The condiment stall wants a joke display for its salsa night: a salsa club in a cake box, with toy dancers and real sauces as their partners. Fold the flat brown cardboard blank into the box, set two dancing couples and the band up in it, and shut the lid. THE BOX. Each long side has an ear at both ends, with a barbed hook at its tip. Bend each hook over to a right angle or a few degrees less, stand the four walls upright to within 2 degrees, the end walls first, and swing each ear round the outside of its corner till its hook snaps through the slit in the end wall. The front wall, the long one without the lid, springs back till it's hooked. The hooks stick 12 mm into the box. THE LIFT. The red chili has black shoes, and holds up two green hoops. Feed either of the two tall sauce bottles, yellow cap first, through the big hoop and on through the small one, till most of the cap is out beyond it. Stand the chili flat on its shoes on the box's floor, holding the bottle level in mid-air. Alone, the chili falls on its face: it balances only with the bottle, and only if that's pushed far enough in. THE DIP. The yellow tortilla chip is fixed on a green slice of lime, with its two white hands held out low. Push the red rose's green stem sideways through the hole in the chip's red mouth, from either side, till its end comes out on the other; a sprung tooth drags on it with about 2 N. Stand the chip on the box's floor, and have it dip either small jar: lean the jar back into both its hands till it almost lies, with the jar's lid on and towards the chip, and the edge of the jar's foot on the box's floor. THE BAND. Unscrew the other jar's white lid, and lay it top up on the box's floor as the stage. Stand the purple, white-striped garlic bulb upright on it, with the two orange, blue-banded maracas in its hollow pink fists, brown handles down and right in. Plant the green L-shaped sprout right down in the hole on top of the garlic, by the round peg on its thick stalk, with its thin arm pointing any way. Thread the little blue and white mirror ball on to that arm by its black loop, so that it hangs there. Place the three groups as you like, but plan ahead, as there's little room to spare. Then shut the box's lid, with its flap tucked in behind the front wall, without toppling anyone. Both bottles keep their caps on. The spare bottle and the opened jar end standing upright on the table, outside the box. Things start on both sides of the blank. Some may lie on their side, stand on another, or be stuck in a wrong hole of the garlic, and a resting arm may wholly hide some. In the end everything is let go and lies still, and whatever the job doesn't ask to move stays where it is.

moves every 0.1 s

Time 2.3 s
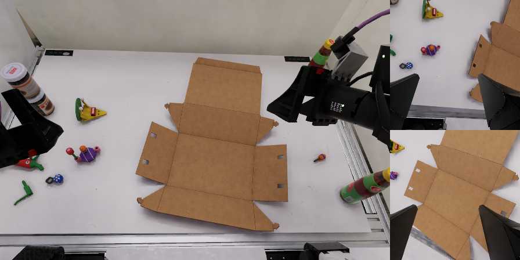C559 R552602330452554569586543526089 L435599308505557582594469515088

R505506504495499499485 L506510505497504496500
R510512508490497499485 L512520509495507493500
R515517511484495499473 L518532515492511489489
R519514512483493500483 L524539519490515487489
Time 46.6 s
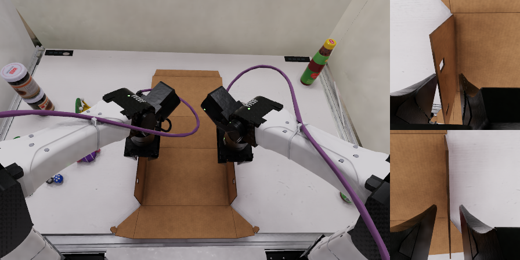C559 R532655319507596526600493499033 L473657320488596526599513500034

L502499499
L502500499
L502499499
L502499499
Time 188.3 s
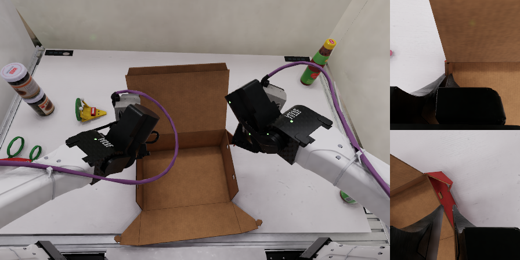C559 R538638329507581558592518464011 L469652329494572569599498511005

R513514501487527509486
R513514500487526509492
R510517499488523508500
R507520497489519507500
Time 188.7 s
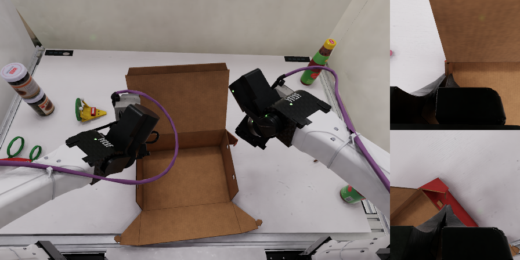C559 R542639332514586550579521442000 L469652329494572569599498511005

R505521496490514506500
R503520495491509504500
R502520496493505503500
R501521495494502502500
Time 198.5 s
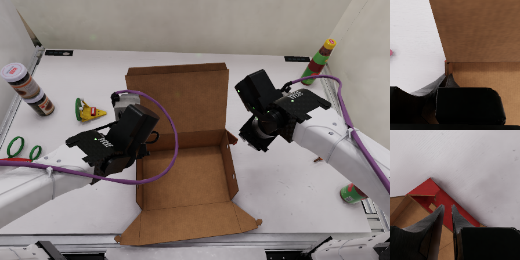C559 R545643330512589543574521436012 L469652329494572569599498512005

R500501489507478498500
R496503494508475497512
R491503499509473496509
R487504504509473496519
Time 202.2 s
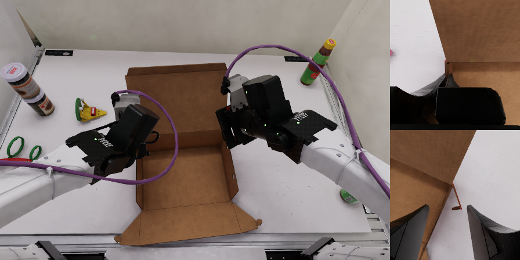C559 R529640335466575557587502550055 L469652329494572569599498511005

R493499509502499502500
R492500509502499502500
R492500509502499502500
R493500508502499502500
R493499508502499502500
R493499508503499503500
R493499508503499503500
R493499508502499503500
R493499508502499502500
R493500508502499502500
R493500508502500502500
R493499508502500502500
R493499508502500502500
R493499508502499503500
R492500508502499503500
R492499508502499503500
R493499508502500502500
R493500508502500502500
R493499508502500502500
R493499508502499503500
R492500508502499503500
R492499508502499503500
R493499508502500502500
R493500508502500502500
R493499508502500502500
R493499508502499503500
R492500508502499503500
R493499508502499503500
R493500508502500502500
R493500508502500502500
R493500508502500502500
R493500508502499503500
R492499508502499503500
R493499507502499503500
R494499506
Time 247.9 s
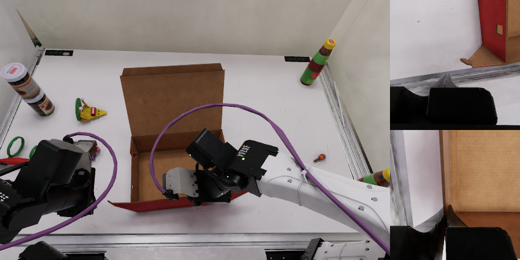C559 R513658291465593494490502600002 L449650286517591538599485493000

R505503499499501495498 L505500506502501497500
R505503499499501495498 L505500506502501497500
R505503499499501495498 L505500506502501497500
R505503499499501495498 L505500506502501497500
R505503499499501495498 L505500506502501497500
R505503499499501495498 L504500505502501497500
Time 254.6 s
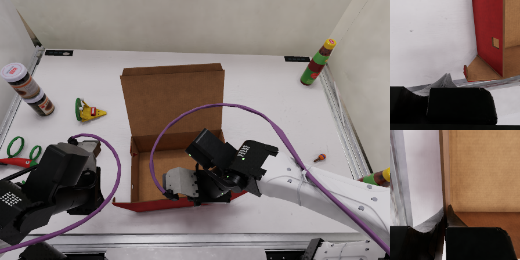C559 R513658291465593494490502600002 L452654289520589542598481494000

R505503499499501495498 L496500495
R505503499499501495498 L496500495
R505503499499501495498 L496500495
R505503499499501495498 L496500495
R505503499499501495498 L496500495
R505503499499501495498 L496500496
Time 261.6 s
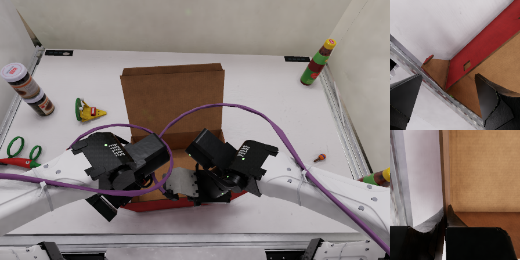C559 R513658291465593494490502600002 L465652294472593523562499579079

R505503499499501495498 L503506511501506500500
R505503499499501495498 L502505511501506500500
R505503499499501495498 L502505510501510501491
R505503499499501495498 L502503511501513500491
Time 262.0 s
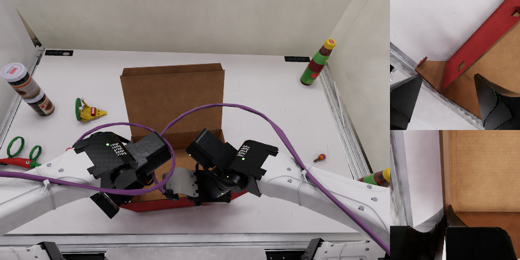C559 R513658291465593494490502600002 L466653295474593524567499574074

R505503499499501495498 L504503510501519500484
R505503499499501495498 L506503509502524500490
R505503499499501495498 L506503508502524499488
R505503499499501495498 L507501508503522498493
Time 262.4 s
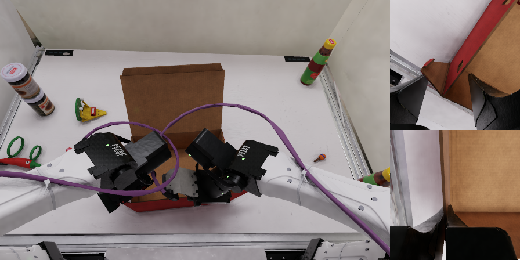C559 R513658291465593494490502600002 L467654295477594526580503560059

R505503499499501495498 L508499507504519497490
R505503499499501495498 L509499507504518496493
R505503499499501495498 L509499506504518496490
R505503499499501495498 L509499506504517496493
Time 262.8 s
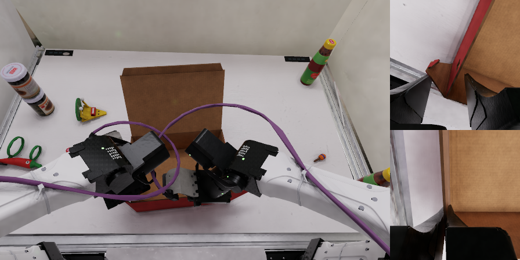C559 R513658291465593494490502600002 L467654295481594530588503547047

R505503499499501495498 L510499505503517496489
R505503499499501495498 L511499505503517496493
R505503499499501495498 L511499504503520495485
R505503499499501495498 L513499503503523494489
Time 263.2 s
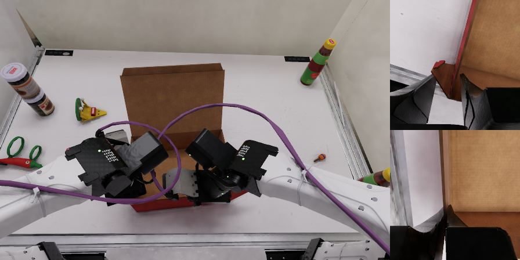C559 R513658291465593494490502600002 L466654295484593532594504533033

R505503499499501495498 L513499503503519494492
R505503499499501495498 L514499503502513494500
R505503499499501495498 L513499503502508494500
R505503499499501495498 L513499503502505494500
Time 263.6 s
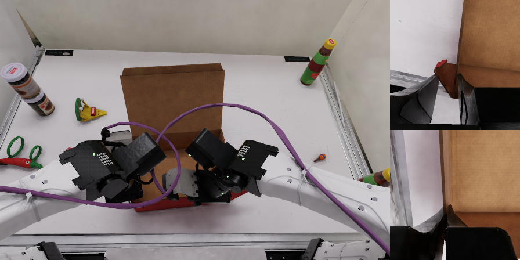C559 R513658291465593494490502600002 L466654294488593534597505523029

R505503499499501495498 L513499503502504493500
R505503499499501495498 L513499503502503493500
R505503499499501495498 L513499503502503493500
R505503499499501495498 L513499503502502493500
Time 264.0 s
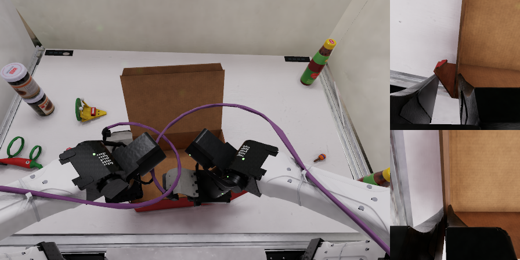C559 R513658291465593494490502600002 L466654294488593534598505521029

R505503499499501495498 L513499504502502493500
R505503499499501495498 L513499503502502493500
R505503499499501495498 L513499504502502493500
R505503499499501495498 L513499504502502493500
R505503499499501495498 L513499504502502493500
R505503499499501495498 L513499503502502493500
R505503499499501495498 L513499504502502493500
R505503499499501495498 L512499503502501493500
R505503499499501495498 L511499503502501494500
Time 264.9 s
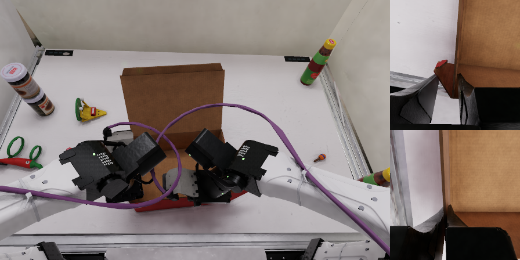C559 R513658291465593494490502600002 L467654295489593534598504520029

R505503499499501495498 L511499503502501494500
R505503499499501495498 L511499502502501494500
R505503499499501495498 L511499503502501494500
R505503499499501495498 L511499503502501494500
R505503499499501495498 L511499502502501494500
R505503499499501495498 L511499502502501494500
R505503499499501495498 L511499503502501494500
R505503499499501495498 L511499503502501494500
R505503499499501495498 L511499502502501494500
R505503499499501495498 L511499502502501494500
R505503499499501495498 L511499503502502494500
R505503499499501495498 L511499503502503494500
R505503499499501495498 L510499503502505494500
R505503499499501495498 L510499503502506494500
R505503499499501495498 L509499503502506494493
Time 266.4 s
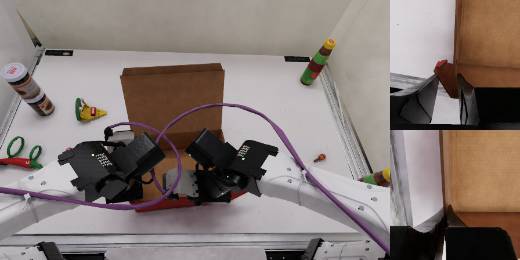C559 R513658291465593494490502600002 L467654294490593535598504517028

R505503499499501495498 L509499503502506494493
R505503499499501495498 L509499503501504494494
R505503499499501495498 L510499503501503494500
R505503499499501495498 L510499503501502494500
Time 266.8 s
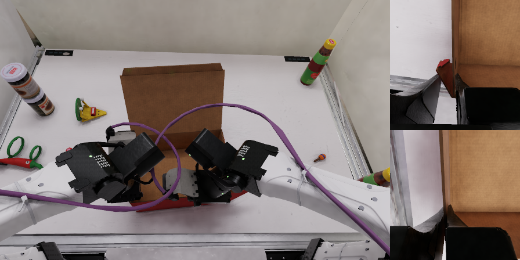C559 R513658291465593494490502600002 L467654294492593535599504513022

R505503499499501495498 L510499502501502494500
R505503499499501495498 L510499502501501494500
R505503499499501495498 L510500502501501494500
R505503499499501495498 L509500502501501494500
R505503499499501495498 L509499502501500494500
R505503499499501495498 L509499502501500494500
R505503499499501495498 L509500502501500494500
R505503499499501495498 L509500502501500494500
R505503499499501495498 L509500502501500494500
R505503499499501495498 L510500502501500494500
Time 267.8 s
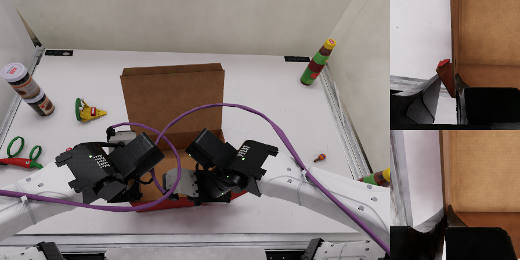C559 R513658291465593494490502600002 L467654294492593535599503513022

R505503499499501495498 L510500502501500494500
R505503499499501495498 L508499502501500495500
R505503499499501495498 L507499502501500495500
R505503499499501495498 L507499502501500495500
R505503499499501495498 L508499502501500495500
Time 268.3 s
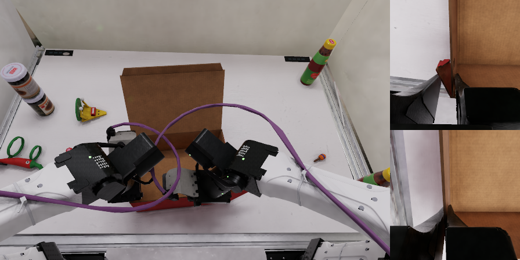C559 R513658291465593494490502600002 L468654294493593536599502513022

R505503499499501495498 L508499502501501495500
R505503499499501495498 L508499502501501496500
R505503499499501495498 L507499502501500496500
R505503499499501495498 L507499502501500496500
R505503499499501495498 L507499502501500495500
R505503499499501495498 L507499502501500495500
R505503499499501495498 L507499502501500496500
R505503499499501495498 L507499502500500496500
R505503499499501495498 L507499502500500496500
R505503499499501495498 L507499502500500496493
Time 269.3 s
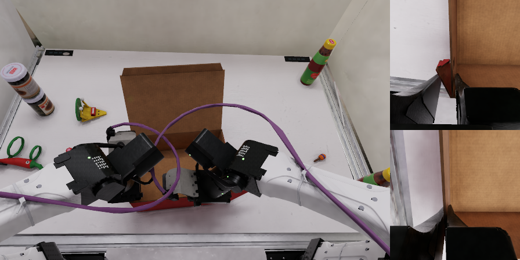C559 R513658291465593494490502600002 L468654294494593536599502513021

R505503499499501495498 L507499502500500496493
R505503499499501495498 L506499502500500496490
R505503499499501495498 L506499502501500496494
R505503499499501495498 L505499502501500497493
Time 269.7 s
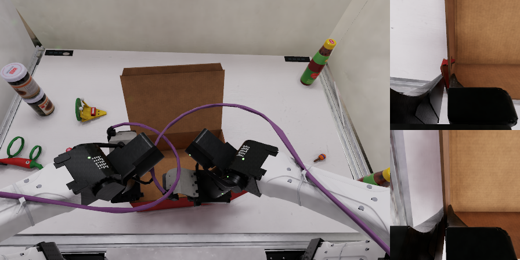C559 R513658291465593494490502600002 L469654294495593536599501512011

R505503499499501495498 L503499502
R505503499499501495498 L503499502500500498490
R505503499499501495498 L502499502501500498492
R505503499499501495498
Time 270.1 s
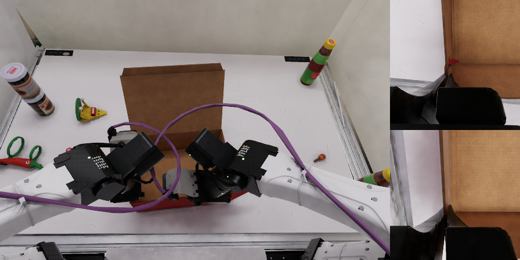C559 R513658291465594494491502600002 L469654295496593536599499512005

R505503499499501495498
R505503499499501495498
R505503499499501495498
R505503499499501495498
R505503499499501495498
R505503499499501495498
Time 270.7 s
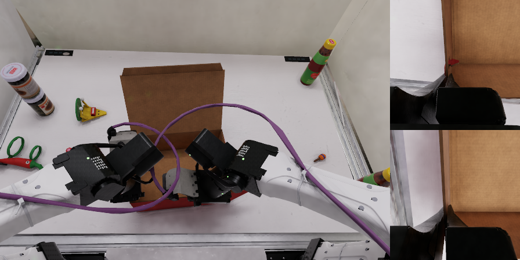C559 R513658291465594495491502600002 L469654295497593536599499512005

R505503499499501495498
R505503499499501495498
R505503499499501495498
R505503499499501495498
R504502500500501496498
R503500500500501497498
R502499501500501499498
R501498501500501500498
R501498501
R500498500
R500498500500500500534
R500498500500500500534
R500498500500500500529
R500498500
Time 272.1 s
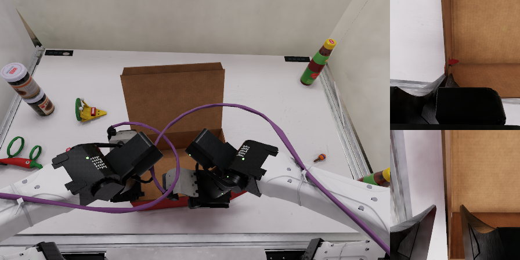C559 R513658291465593494491502600035 L470653295498593536599498512005

R500498500
R500498500
R500498500
R502487500
R503477500
R506462500
R506449502
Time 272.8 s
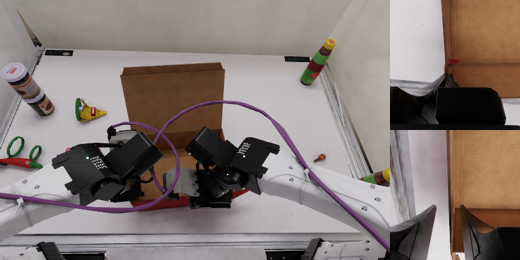C559 R514654291466594493491504599035 L470653295498593536599498512005

R507449502
R510456501
R511472499
R509483499
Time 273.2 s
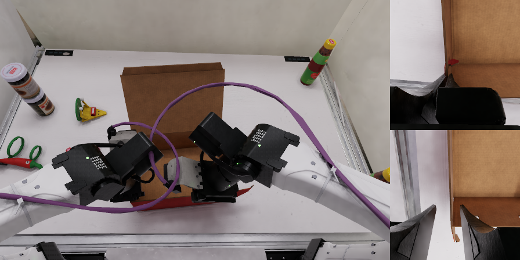C559 R515645291465594494492503600035 L470653295498593536599498512005

R506488500
R503488502
R501487503502499502500
R500488504503499502500
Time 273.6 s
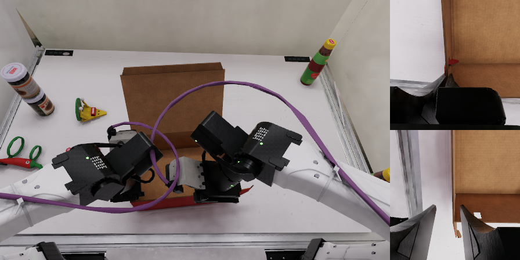C559 R517644290467594493491504600035 L470653295498593536599498512005

R499491502
R500495501
R499496501
R499496502
R499496502
R499496502
R499496502
R499496502
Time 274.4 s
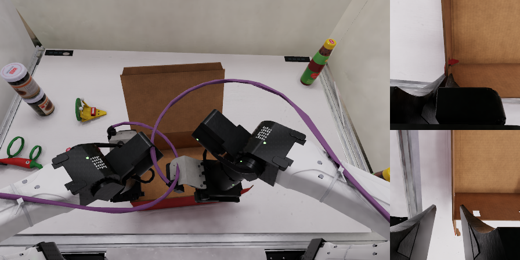C559 R517642291466594494491503600035 L470653295497593536599498512005

R499496502
R499497501
hold
hold
